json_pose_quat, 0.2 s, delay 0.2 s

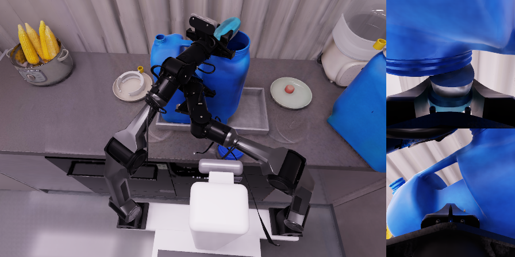R 396 80 318, 98 18 -8, 11 -84 -53, 0. L 454 -19 436, 82 -58 -2, 58 82 3, 41. Camera -155 43 857, 52 3 -85, 4 -100 -1
{"right": {"position": [0.396, 0.080, 0.318], "rotation": [0.245, -0.721, 0.136, -0.634], "gripper": 0.000}, "left": {"position": [0.454, -0.019, 0.436], "rotation": [0.670, 0.227, 0.678, -0.200], "gripper": 0.041}}

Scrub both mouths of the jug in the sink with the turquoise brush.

{"right": {"position": [0.398, 0.081, 0.302], "rotation": [0.228, -0.731, 0.137, -0.628]}, "left": {"position": [0.432, 0.007, 0.417], "rotation": [0.677, 0.196, 0.673, -0.226], "gripper": 0.000}}
